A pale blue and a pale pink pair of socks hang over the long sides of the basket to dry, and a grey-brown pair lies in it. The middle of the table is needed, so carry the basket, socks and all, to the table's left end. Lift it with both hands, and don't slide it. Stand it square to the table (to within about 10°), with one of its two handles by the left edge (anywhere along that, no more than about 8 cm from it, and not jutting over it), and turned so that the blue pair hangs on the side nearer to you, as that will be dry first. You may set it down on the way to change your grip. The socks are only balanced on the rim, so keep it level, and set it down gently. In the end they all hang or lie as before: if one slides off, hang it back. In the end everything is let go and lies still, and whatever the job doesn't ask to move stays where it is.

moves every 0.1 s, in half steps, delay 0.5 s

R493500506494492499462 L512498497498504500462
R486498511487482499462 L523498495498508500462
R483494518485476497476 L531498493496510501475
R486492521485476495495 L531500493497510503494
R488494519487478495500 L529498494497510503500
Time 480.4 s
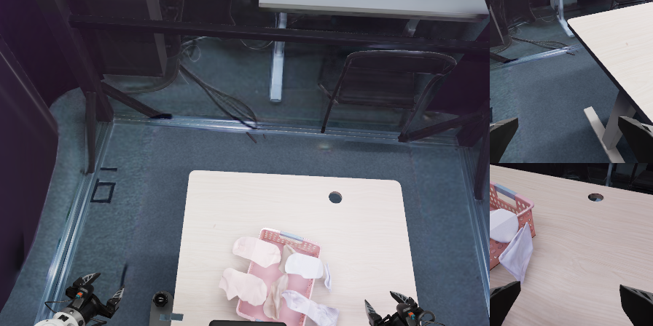C561 R606816308471559575594502534080e573759203 L408814321534560572590501456080e438764215

R488494519487476495500 L529498492496510501500
R487496517487476495500 L531500491496510501500
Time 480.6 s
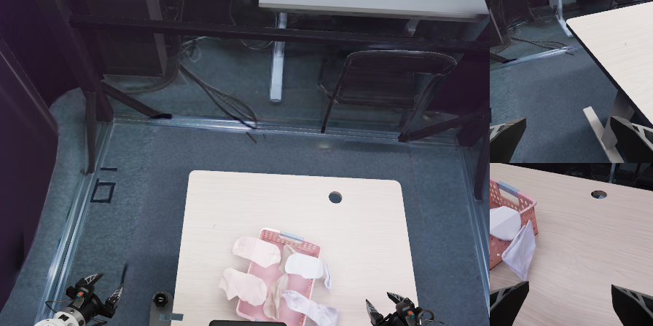C561 R605816308469562572593504537057e575759204 L410813320535560572589501455058e438764215

R490494519489476494500 L529500494498510500500
R488494519487476495500 L531500493498510500500
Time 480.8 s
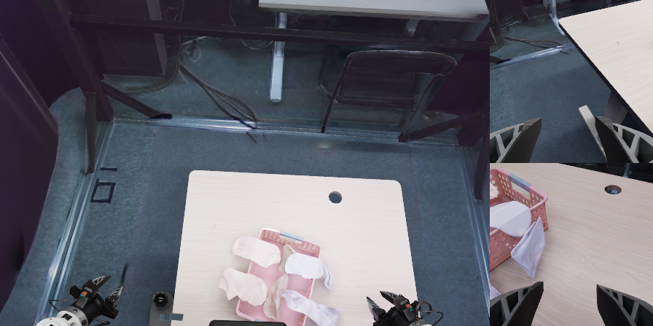C561 R604816309465565567590505543042e579758205 L412813320537561570588501453043e438763214

R488494519486476493500 L531498491497510503500
R490494521490478492500 L529498492497510503500e489486488
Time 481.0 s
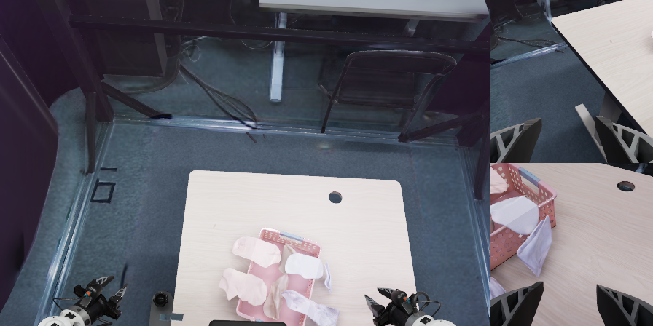C561 R601816311459570559586507551042e586757208 L416813319539562568586501449043e438763213

R492494518490476492500 L529500494496510501500e487486488
R490494519488476492500e561462546 L529500492496510501500
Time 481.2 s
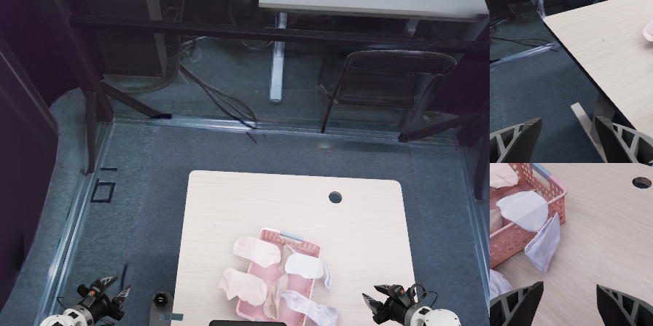C561 R600816312457572554582508556042e590756211 L418813319541563566585501447043e438762213

R492492520490478490500e559458546 L529498494498510502500
R495494515489476488500 L529500492497510503500
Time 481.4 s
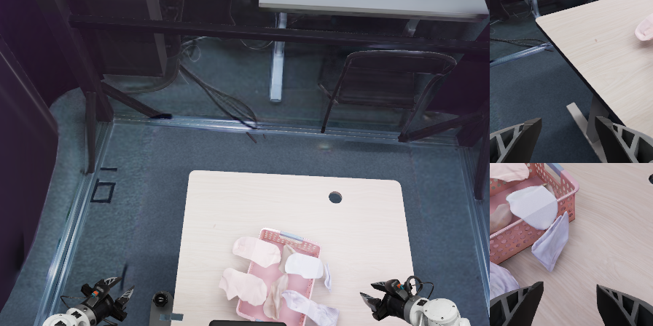C561 R598816314453575546578510562042e595755214 L421813318543563565583501445043e438762212

R491494516490474490500 L531500493496510501500
R494494520492476492500 L527500494496508501500
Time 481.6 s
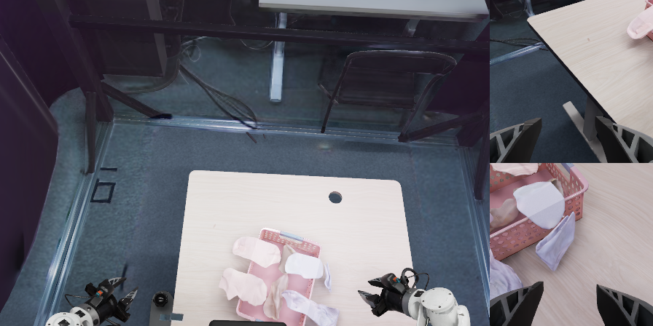C561 R596815315451579538571511569042e600753219 L424812318545565562581501441043e437761211

R495492522494476489500e539460557 L527500492497510503500
R493492522494474489500e540456559 L531500491497510503500e484486491
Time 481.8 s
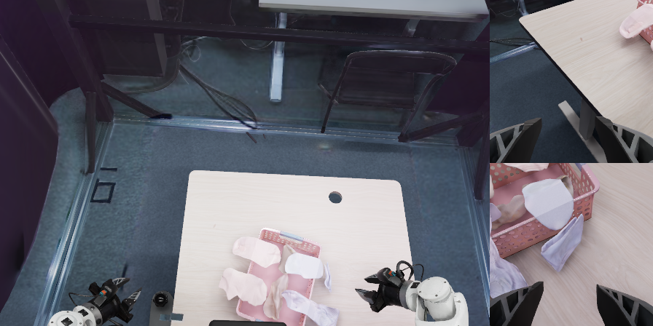C561 R595815317450581530566513574042e605750223 L427812317546565560579500439043e436760211

R498490521494476489500 L529498492498510502500e484486491
R499488525495476489500 L529500492498510500500
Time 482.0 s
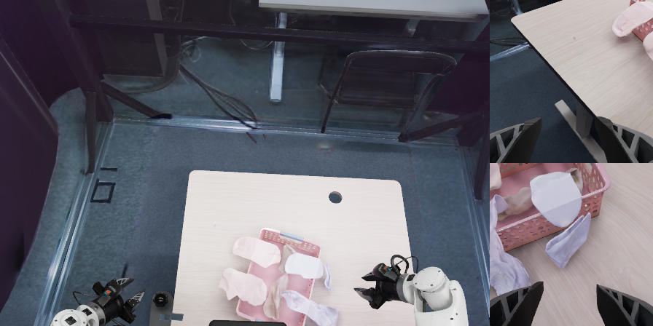C561 R593815318450584522559514579042e610747228 L430812316548566558577500436043e436760210

R493490526497474488500 L529500494496510501500
R493488526498478490500e514478552 L527500494497510503500
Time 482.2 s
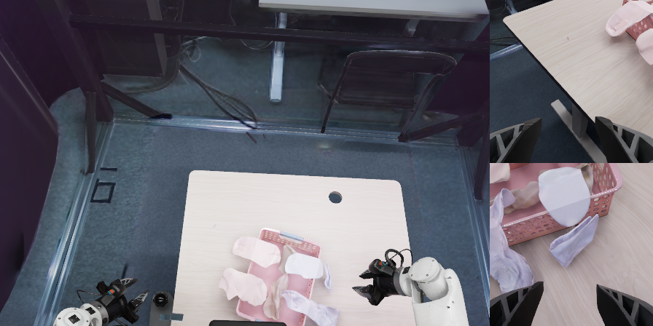C561 R592815319451586515553516583042e613745233 L432812316549567556575500434043e436759210

R491488526498478490500e510478553 L527500494498510502500
R498486527499474486500 L529500492497510503500
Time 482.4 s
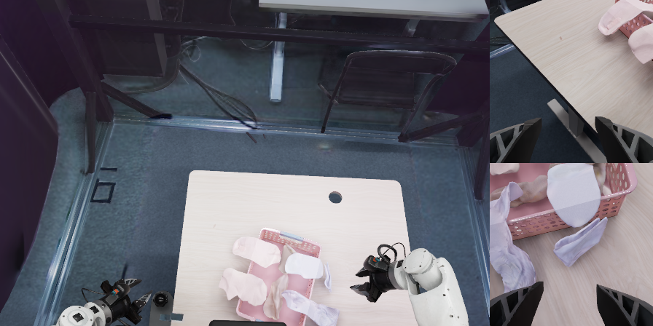C561 R590816319452587509547517587042e616741238 L434812316550568554573500432043e435758209

R494486530500476490500 L527500492497508503500
R486488530500476492500 L529500492498510502500
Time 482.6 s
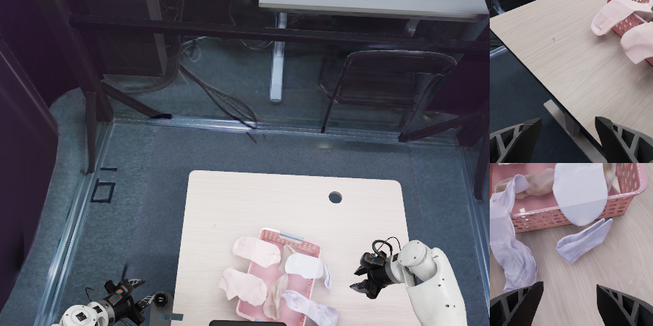C561 R590815321455589501538518591042e618740244 L438812315552569551571500429043e433758209

R483492526500474492500e495494550 L531500491498510500500e484490500
R483492524501478494500e498486546 L527500494496510501500e482490500
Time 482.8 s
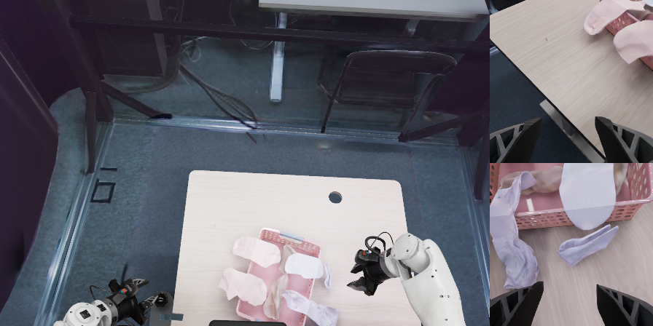C561 R588816322458591495531519593042e618739249 L440812314553569549568500427043e433757209

R494488528500478490500 L525502492497510503500
R494490528501474487500 L529500494498510502500
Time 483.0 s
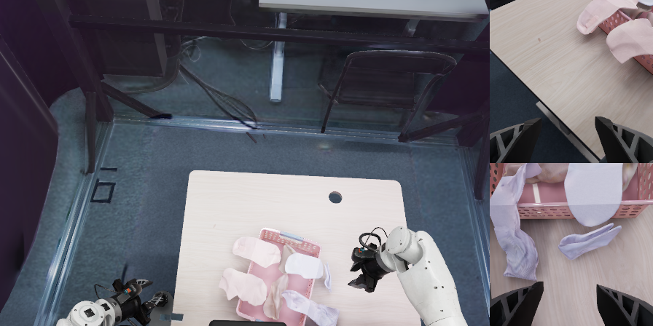C561 R588815323463592490523520595042e618738253 L443812314553571546566500425043e432757209

R483494524501476494500 L527498494498508502500
R482494520501476494500e494484540 L527500494498510502500
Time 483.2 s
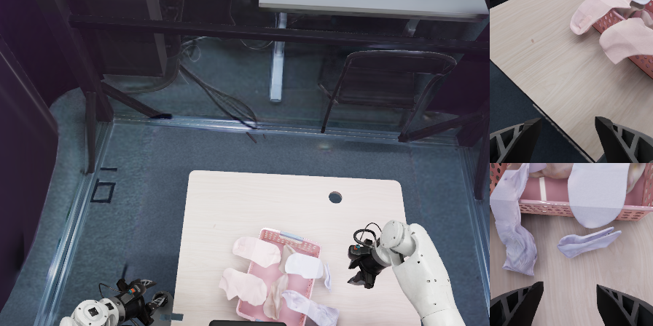C561 R586815325467593486515520597042e617739258 L446812313554571544564500423043e431757209

R486494521502474489500e497476544 L529500494498510502500
R489488525504476491500 L525500494497508503500
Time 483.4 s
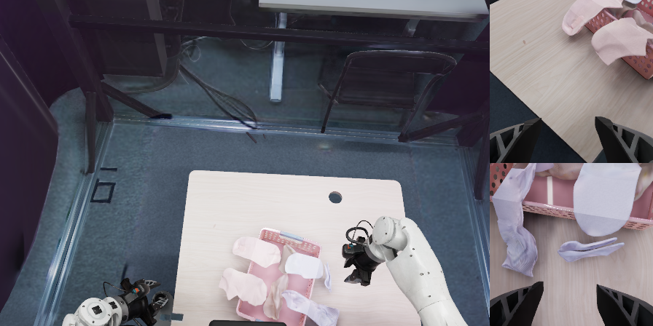C561 R585815326471594482508521597042e617738262 L448812312555572542561499421043e430756209

R490488529504476491500 L526498496498510502500
R486494521502472491500 L530498496498512502500
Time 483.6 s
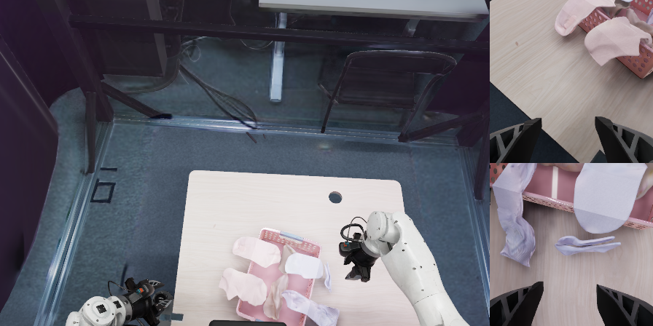C561 R585815328477595479499521598042e616739266 L451812312556573540559499419043e429756209

R488494521503476493500 L526500496498510502500
R489490523505476493500 L526500496498508502500
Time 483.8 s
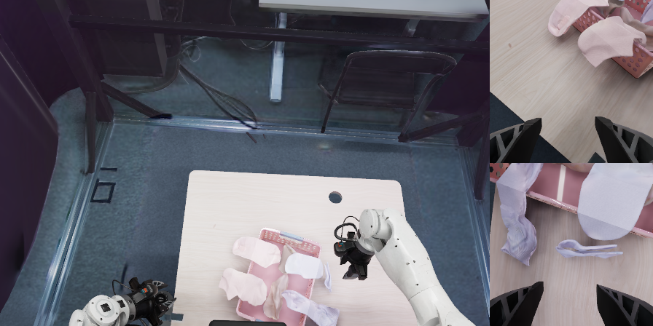C561 R583815328480595477493522597042e615738269 L453812311556573538557499418043e429756209

R488496519504472491500 L528500496498510502500e480496511
R485494518504474491500 L528498496498510500500e478496511
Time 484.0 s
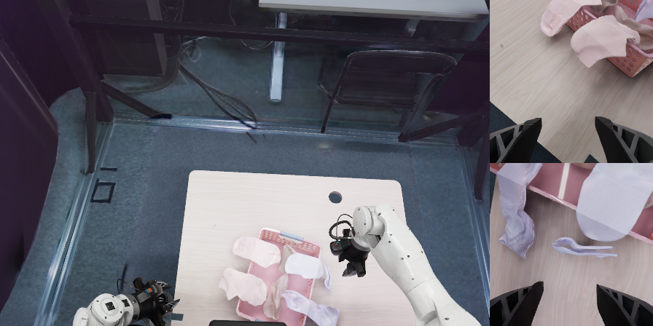C561 R582815330487596476484522596042e615736273 L456812310557575535554498416043e428756210

R484494520505474493500 L526498496498510502500
R484494520505472493500 L530500496498510502500
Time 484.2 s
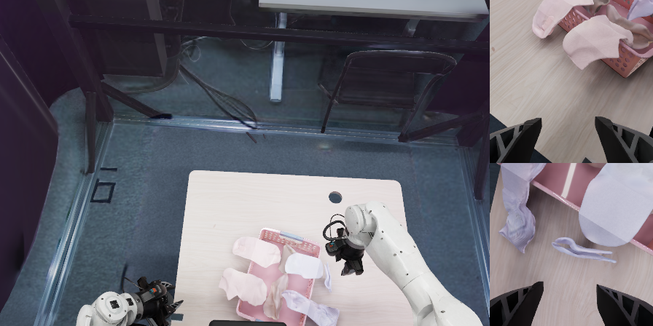C561 R581815331492596475475523594042e614735276 L459812310557575532551498414043e426756211

R485496518505476493500e491480526 L526500496500508502500
R485496518505474495500e493478526 L526500496500508502500
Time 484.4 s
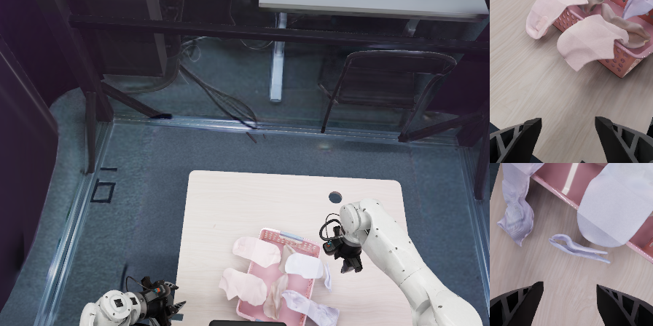C561 R581814333495597475470523593042e613734278 L460813310557576531549498413043e426756211

R486492521507470494500 L528500496498510502500
R488494519505476495500 L524498497498510502500
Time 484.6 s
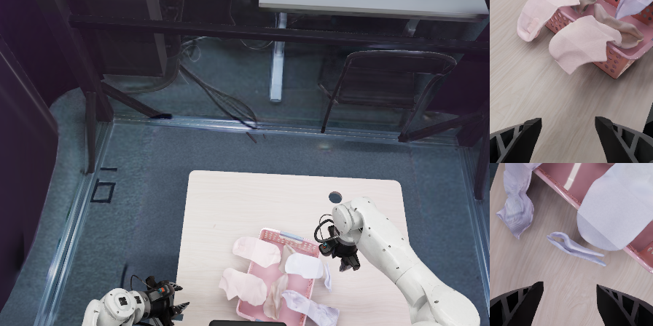C561 R579814334502597476460523589042e612733282 L464813309558577527545497411043e423755213

R485498514505476495500 L524498497498508502500
R485500516505472493500e493478522 L528500496498510502500
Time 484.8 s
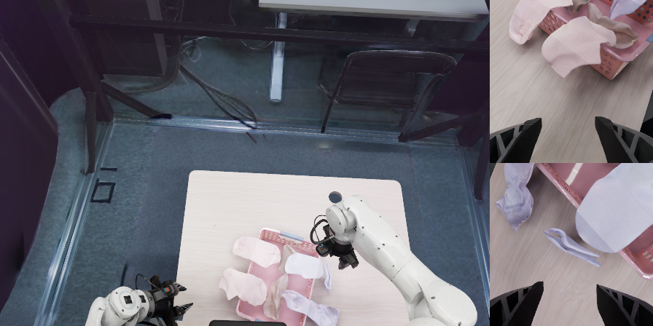C561 R578814335506597477454523586042e611732283 L466813308558577525543497410043e422756214

R484500512505474495500e495472524 L526500496500510502500
R488492521507474496500 L524500497500510502500
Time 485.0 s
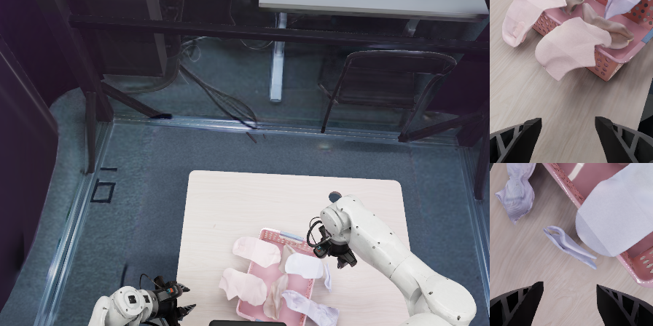C561 R577815337511597480445523581042e610730286 L469813308558578523540497408043e422756215

R487492523507470496500 L528500496498510502500e481502525
R487498513505476497500 L524500497498508502500e480500523
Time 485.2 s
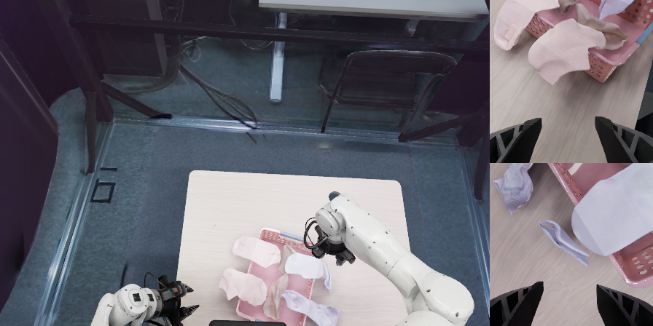C561 R576814339515597483439523576042e610730288 L471813307558579521537497407043e421757216

R486500511505476497500e497478513 L524500497499508504500
R487500513507470496500e497474515 L528502496499510504500
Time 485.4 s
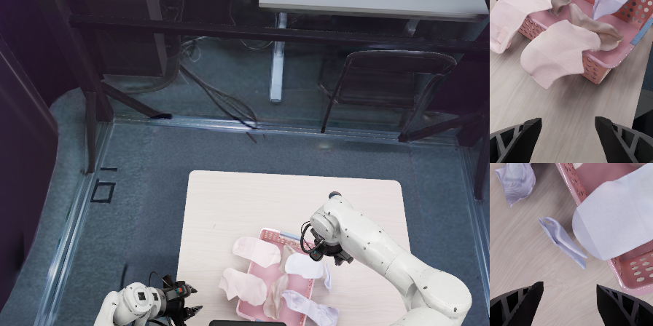C561 R575815339518597485433524570042e609728289 L474813307558579518534497406043e420757218

R490492519507474496500 L526498498500510502500
R487494517506474499500 L524500497500510502500
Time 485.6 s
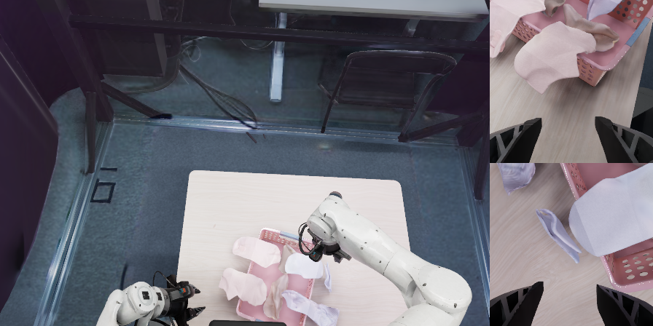C561 R574815341521597489426523564042e608726291 L476814306558580516531496405043e419758220

R487500515506470499500 L526502496498510502500
R488500509506476499500 L523502495498508502500
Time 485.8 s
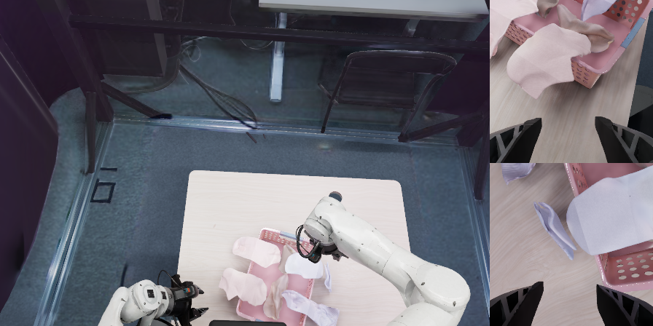C561 R573815342523597493422523558042e608726292 L478814306557581514529496404043e417758222

R488500509506476499500e499480506 L522502497500508502500
R488502513506470501500e501478506 L525504494498510502500e484504532
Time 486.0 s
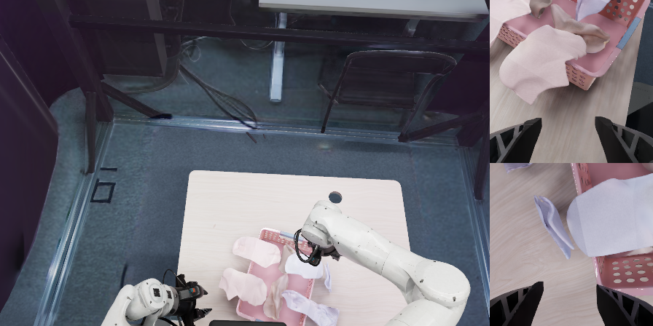C561 R572815343525597497416523550042e608724293 L481814305557581512526496403043e416758224

R491494516506476499500 L522502497498508502500e484502532
R491496514506476499500 L522502497499508504500
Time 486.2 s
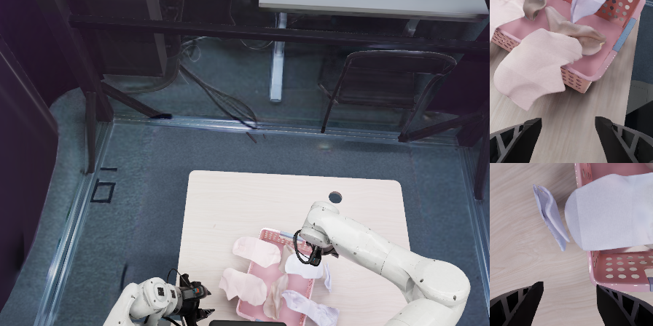C561 R571815345525597502412522542042e608723293 L483814305557582510523496403043e416759226

R488502513506470501500 L526504496499510504500
R492502508504476501500 L522504497500510502500
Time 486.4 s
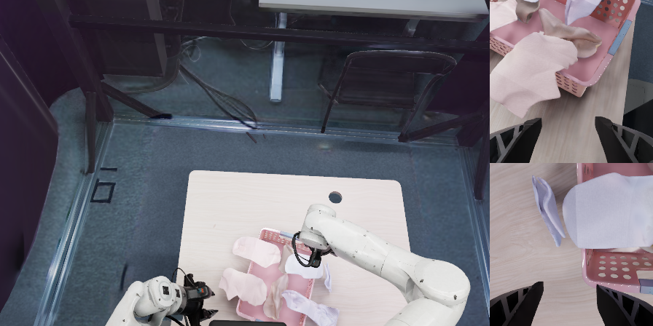C561 R569815346525597506409522535042e608722293 L486814304556582508520496402043e416760228

R493500508504478501500 L520504498500508502500
R490502512504470501500 L523504495499510504500
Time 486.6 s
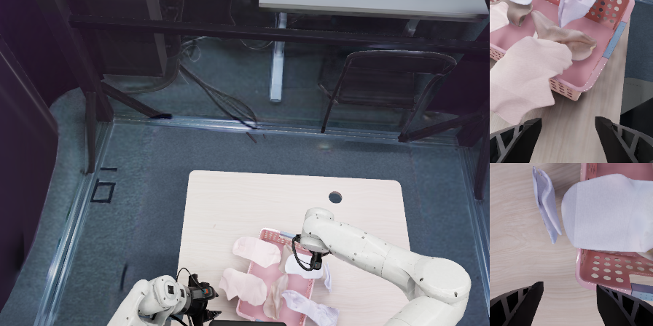C561 R568816347524596510406521526042e608721294 L488814304556583505517495402043e415761231

R493502508504476501500 L521502495498508502500e495504532
R493500508504478501500 L524502497500508502500
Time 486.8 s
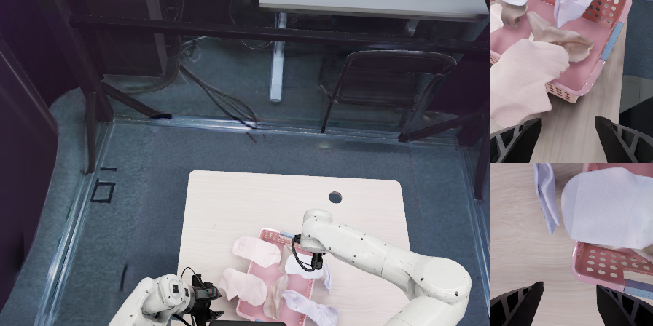C561 R567816349523596515404521517042e608720294 L490815303555584504514495401043e414761234

R490502510505470503500 L524506497499510504500
R493502508502478502500 L522504497498508502500
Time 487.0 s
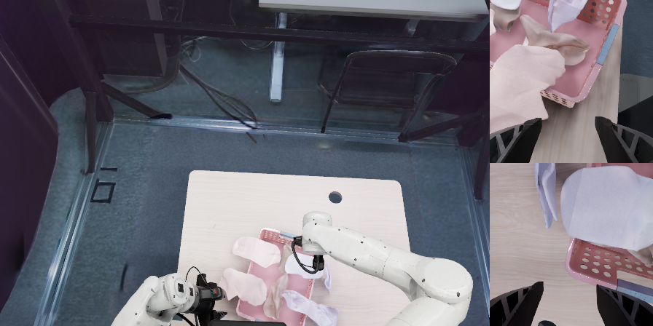C561 R566816349521596518402520509042e608720293 L492815303554584502511495401043e414762236

R497502507502478502500 L522504499501508504500
R490502512505470503500 L525506494499510504500
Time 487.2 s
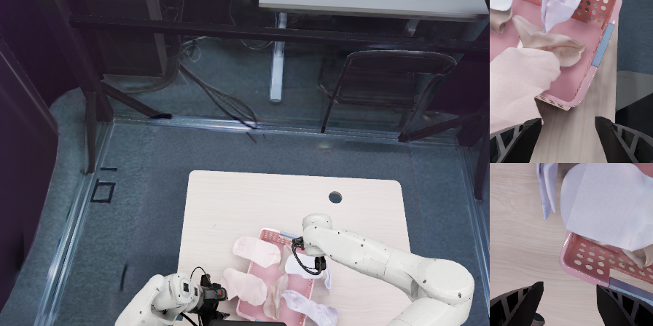C561 R565816351519596521402519500042e609720293 L494815302553585500509495401043e415763238

R497502507502478502500 L522502497498508502500
R495502507501478504500 L520502500500508502500e501502533
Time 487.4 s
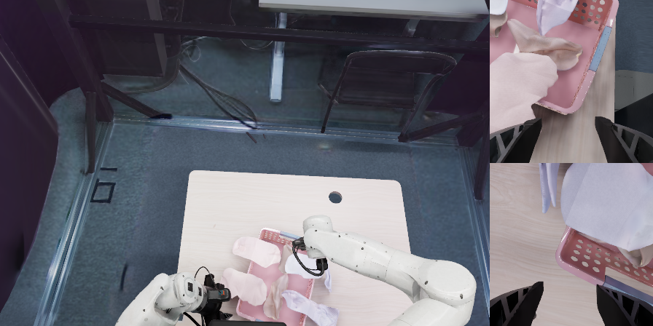C561 R563816352515595525402519490042e610719292 L497816302552585498505494400043e414763242

R490502512503470503500 L524504497501510504500e502504538
R500502510502478502500 L518504496501508504500
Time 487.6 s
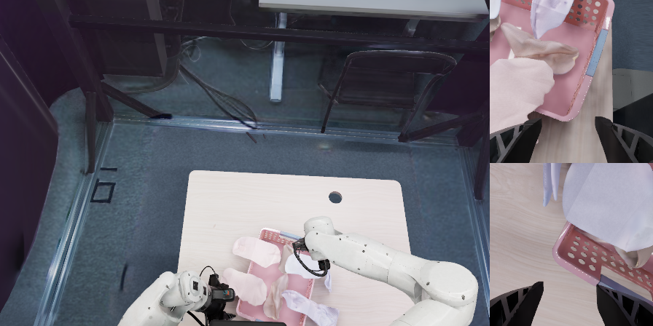C561 R563817352514595527403518484042e610719291 L499816302552586497503494400043e415764244

R498502509501478504500 L520504498498508502500
R494502511503470503500 L526506496499510504500
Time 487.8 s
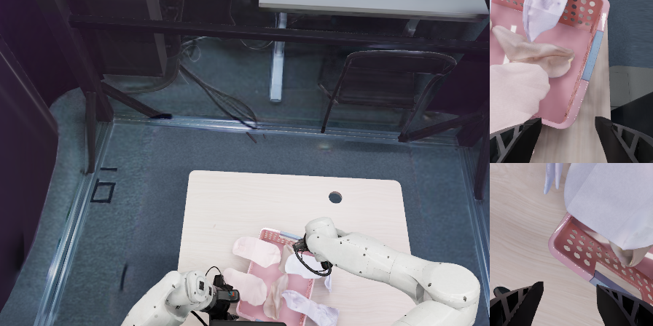C561 R561817354508595530406517472042e611718290 L502817301550587494499494400043e416766247

R502502510502480502500 L520504500501508504500
R500502510500478502500 L522504497500508502500
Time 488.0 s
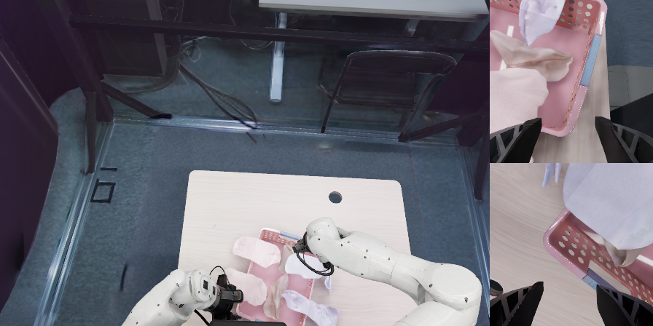C561 R560817354504595531409516463042e611718290 L504817300549587493497494400043e416766250

R495502513501470504500 L524506497499508504500e506500538
R499500513500478502500 L520504496498508502500e504498536
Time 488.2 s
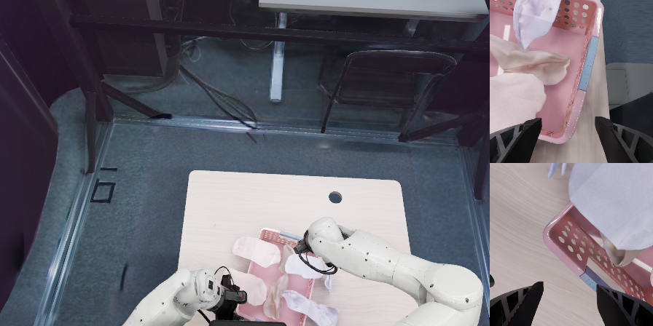C561 R559818355499595532412515455042e612718290 L506817300548588491494493400043e417766253

R497500513500480502500 L516504500500508502500
R492502512500476502500 L518506498501508504500
